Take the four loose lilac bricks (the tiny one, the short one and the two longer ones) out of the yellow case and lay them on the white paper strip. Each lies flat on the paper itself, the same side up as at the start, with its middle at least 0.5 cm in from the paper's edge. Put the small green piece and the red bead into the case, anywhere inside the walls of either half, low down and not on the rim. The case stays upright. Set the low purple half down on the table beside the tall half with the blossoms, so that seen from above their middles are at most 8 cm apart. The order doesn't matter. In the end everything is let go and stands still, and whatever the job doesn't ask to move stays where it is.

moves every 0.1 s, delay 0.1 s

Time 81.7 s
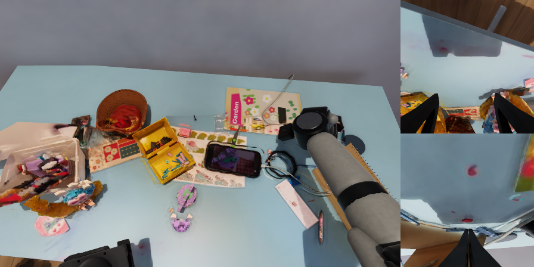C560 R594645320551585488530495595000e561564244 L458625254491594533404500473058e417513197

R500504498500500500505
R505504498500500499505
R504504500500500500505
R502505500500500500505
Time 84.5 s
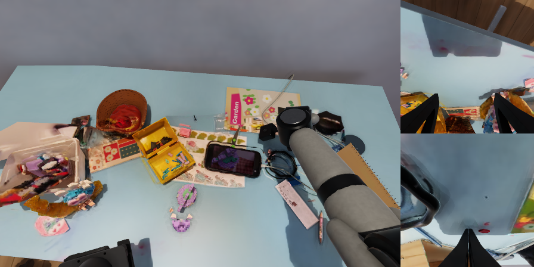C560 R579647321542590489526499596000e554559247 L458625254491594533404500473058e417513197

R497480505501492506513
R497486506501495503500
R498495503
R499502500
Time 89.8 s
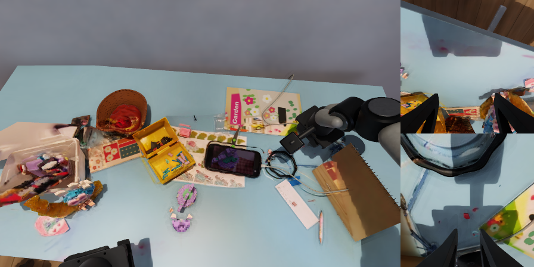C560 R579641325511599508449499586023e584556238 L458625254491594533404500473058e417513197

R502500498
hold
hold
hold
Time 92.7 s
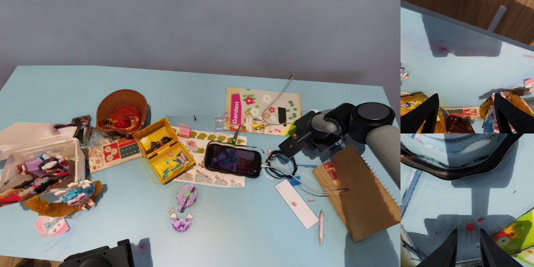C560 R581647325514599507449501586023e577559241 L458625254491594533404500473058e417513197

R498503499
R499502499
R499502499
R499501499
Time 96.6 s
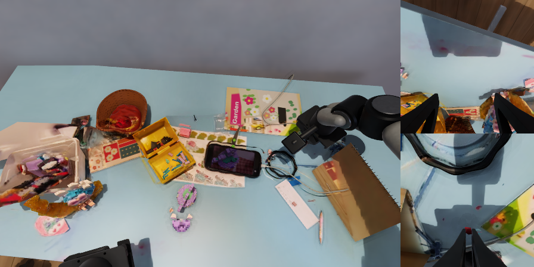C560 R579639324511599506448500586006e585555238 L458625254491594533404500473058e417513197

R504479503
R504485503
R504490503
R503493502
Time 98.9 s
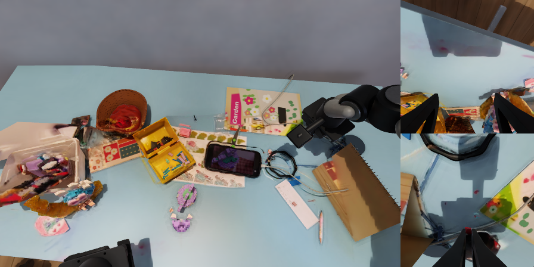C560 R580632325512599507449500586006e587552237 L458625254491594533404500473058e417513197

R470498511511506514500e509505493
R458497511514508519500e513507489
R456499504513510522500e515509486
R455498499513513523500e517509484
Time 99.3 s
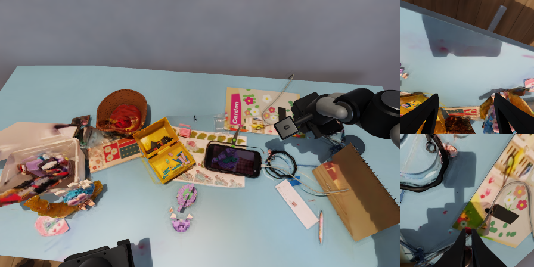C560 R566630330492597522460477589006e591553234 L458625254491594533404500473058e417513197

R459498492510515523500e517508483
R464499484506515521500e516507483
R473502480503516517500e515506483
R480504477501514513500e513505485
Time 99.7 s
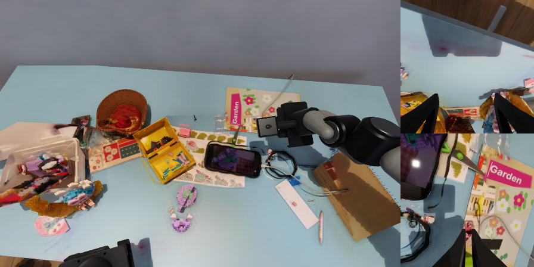C560 R549628326468587538491458590006e597556228 L458625254491594533404500473058e417513197

R486505478500511509500e510503488
R494505485500507505500e507502492
R499502494500503502500e503501496
hold
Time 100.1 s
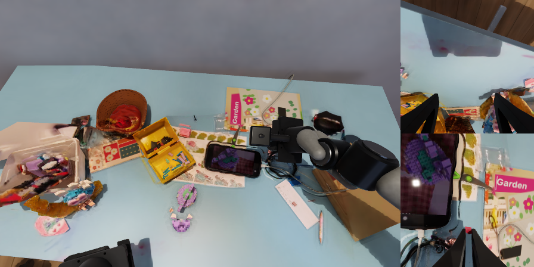C560 R544629319463583542508458590006e600557225 L458625254491594533404500473058e417513197

hold
hold
hold
R497500502501502501500e498502501
R488500509501506504500e492507506
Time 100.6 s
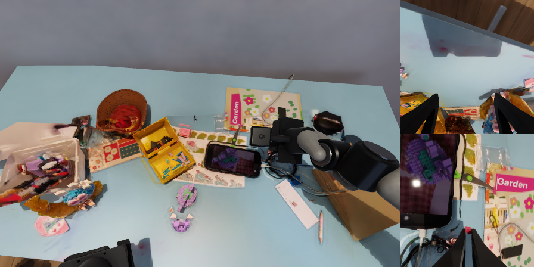C560 R544629319464583542509458590006e600558225 L458625254491594533404500473058e417513197

R475501516501512508500e483513512
R461503520500517512500e472519517
R453505519497520513500e464521520
R445506516495522512500e456521522
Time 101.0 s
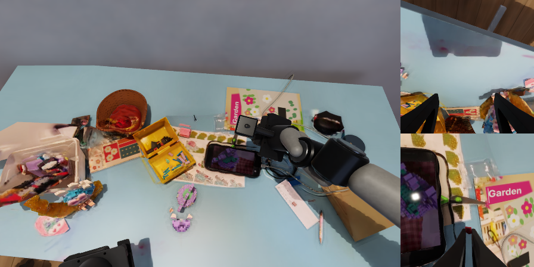C560 R534631325464579549531461587006e592563229 L458625254491594533404500473058e417513197

R437507507492523511500e449519522
R430507494488521509500e444516520
R428505483485517506500e443512517
R428502473484513504500e443507513
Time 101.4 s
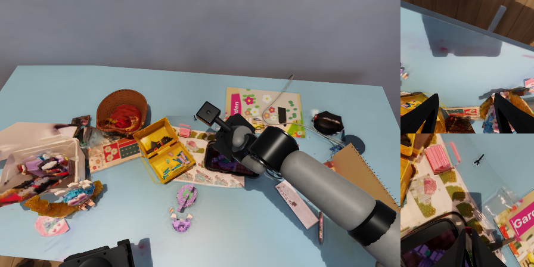C560 R511635325470583548562478575006e572569237 L458625254491594533404500473058e417513197

R430497465484509502500e446502510
R437494462484505500500e451499507
R447490465487501500500e459496504
R460489472490500500500e470496502
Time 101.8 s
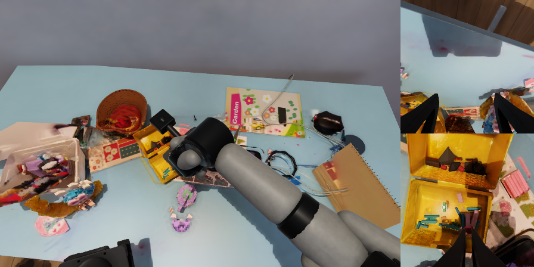C560 R486634310475592531571495571006e552570240 L458625254491594533404500473058e417513197

R477494483494499499500e481497501
R492499494e492498500
R500501499
R502502500
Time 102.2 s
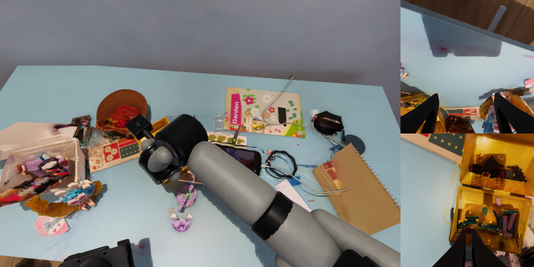C560 R477631304474594525570500572006e545569241 L458625254491594533404500473058e417513197

R502502500
R501501500
R502501500
R502502500
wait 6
R499505502
R498510503
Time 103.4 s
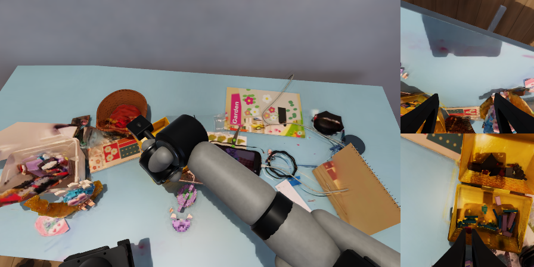C560 R478632304476594524570500571006e545569241 L458625254491594533404500473058e417513197

R496511502
R492507502
R491505502
R492505501
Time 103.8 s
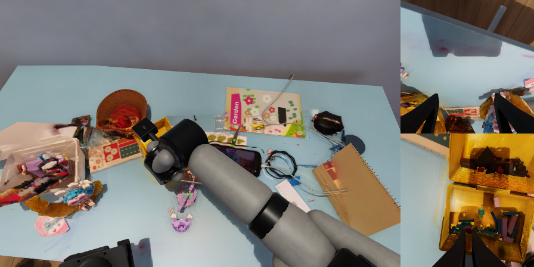C560 R479637305476594524572500570006e543569241 L458625254491594533404500473058e417513197

R493505500e493503498
R493504501e493504498
R491504498
R493503499
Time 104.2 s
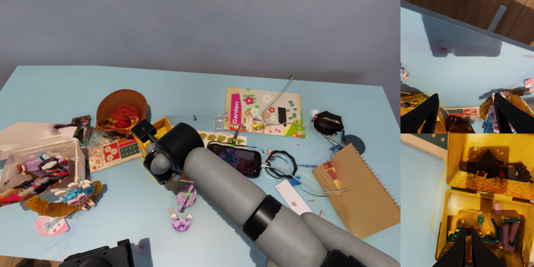C560 R478640306477594525571499571006e541569240 L458625254491594533404500473058e417513197

R494503500
R495502501
R494501501
R494501501
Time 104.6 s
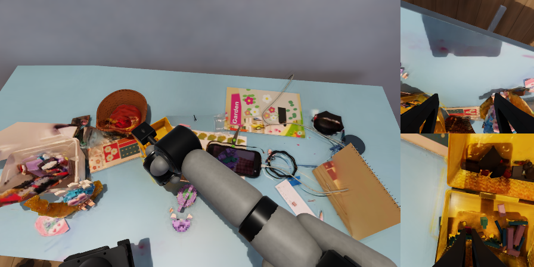C560 R478642306477594524571499571006e540569240 L458625254491594533404500473058e417513197

R494502501
R493501501
R493501501e494502498
R493500501e494502498
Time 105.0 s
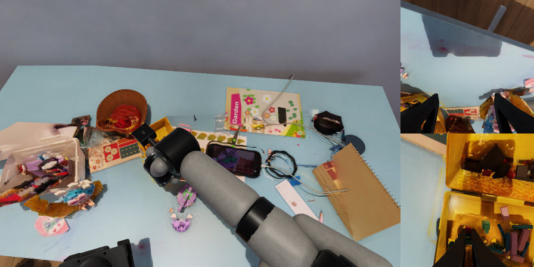C560 R477644307477594524571499571006e539568240 L458625254491594533404500473058e417513197

R493500498
R493501498
R493502499
R494501500
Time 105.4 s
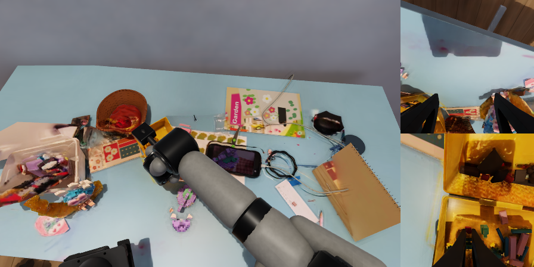C560 R477645307477594524571499571006e538569240 L458625254491594533404500473058e417513197

R494499500
R495499500
R495498500500500501515
R496497500500500501515
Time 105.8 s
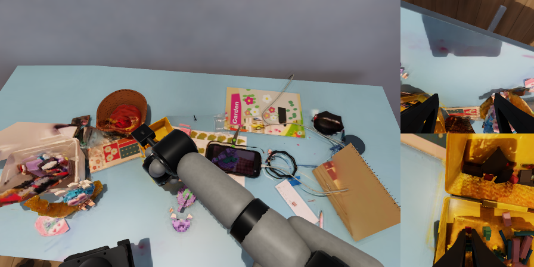C560 R476646307477594524571500571008e537568240 L458625254491594533404500473058e417513197

R496497500500499501509
R496497501
R497498500
R497499500
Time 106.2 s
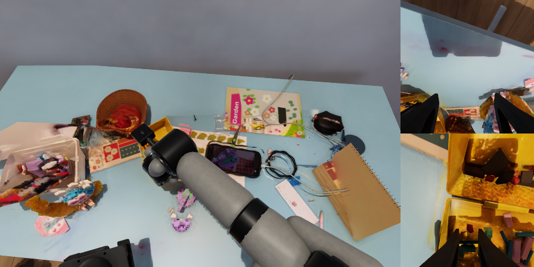C560 R476646307476594524571500571019e536568240 L458625254491594533404500473058e417513197

hold
hold
hold
hold
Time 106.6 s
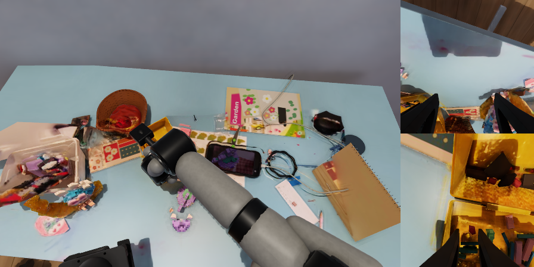C560 R475645307475594524570501571019e536568240 L458625254491594533404500473058e417513197

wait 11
R501497500
R501494500
R501488500
R503485500
R504487501
R507493504501499499495
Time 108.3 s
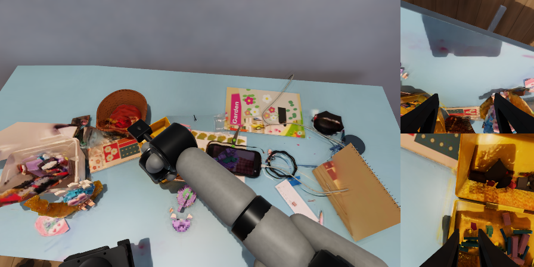C560 R475641307474594523570502571019e538568240 L458625254491594533404500473058e417513197

R511496506502498500495
R512497507501497501500
R511498506501497501500
R509497506502497501500
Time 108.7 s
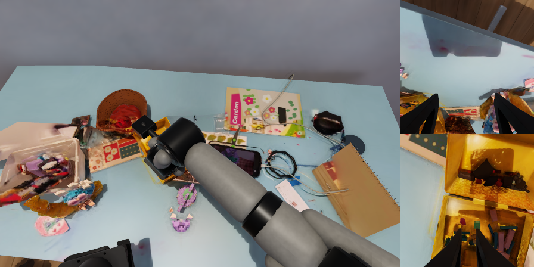C560 R478639309473593524568501573015e541568241 L458625254491594533404500473058e417513197

R506497504
R506497503
R504497503501498501500
R504497503501497501500
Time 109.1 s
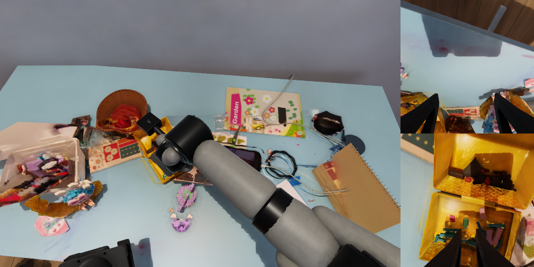C560 R481638311472593525567500575015e544567242 L458625254491594533404500473058e417513197

R506498503
R506498504501499501500
R503497503
R504498502501498501500
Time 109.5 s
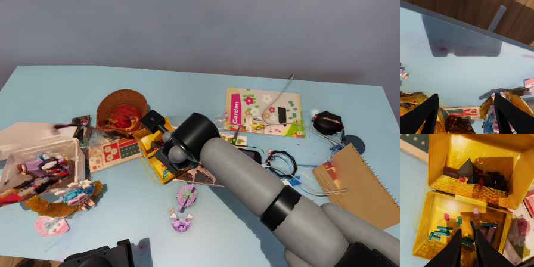C560 R482637313470592525565501576015e547566242 L458625254491594533404500473058e417513197

R503498502
R504498503
R504498503501498500500
R504499502
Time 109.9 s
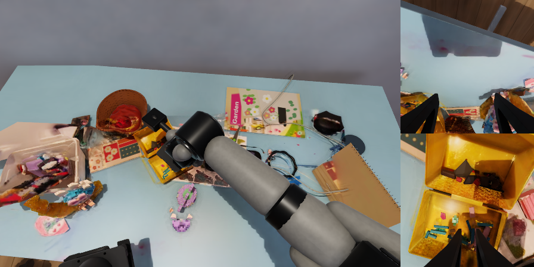C560 R483637314468591525563501577015e548566242 L458625254491594533404500473058e417513197

R504502502
R501503502
R500504501
R499504500
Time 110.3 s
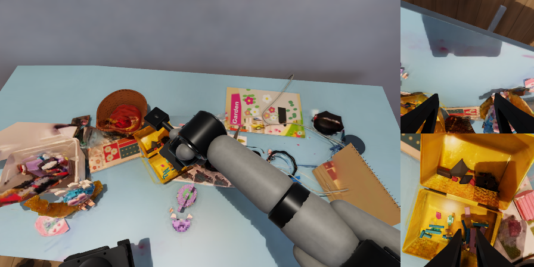C560 R484637315468591525563500578015e548565243 L458625254491594533404500473058e417513197

R497502500
hold
hold
hold
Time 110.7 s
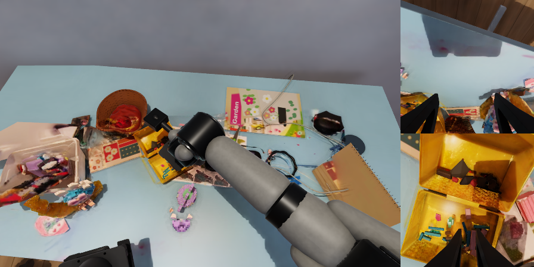C560 R484638315468591525562500578015e547565243 L458625254491594533404500473058e417513197

hold
R499501500
R497502502
R496505502
R496505502
R497505502
